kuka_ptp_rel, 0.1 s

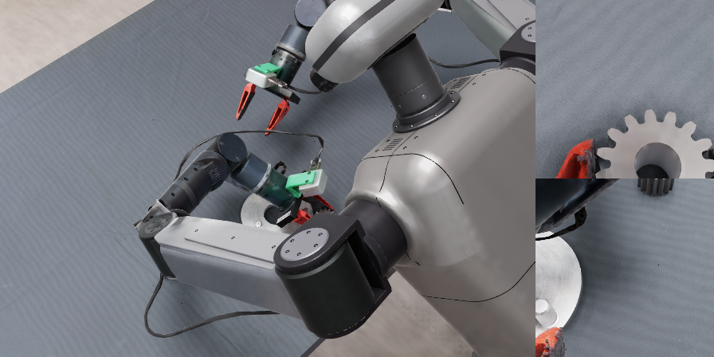R joints 20 140 -90 38 -46 -76, 444 -101 117, -12 82 -56, 99 14 0, 59. L joints -7 176 -105 -23 73 91, 243 -71 19, -73 -39 -56, -48 88 1, 42. Camera -291 652 1247, 43 -46 -78, -73 -68 0

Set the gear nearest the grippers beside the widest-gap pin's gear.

R: GRIP(60.4)
L: PTP_REL {A1 -0.42, A2 -0.33, A3 0.92, A4 -0.20, A5 -0.18, A6 -0.55}
L: GRIP(0.0)
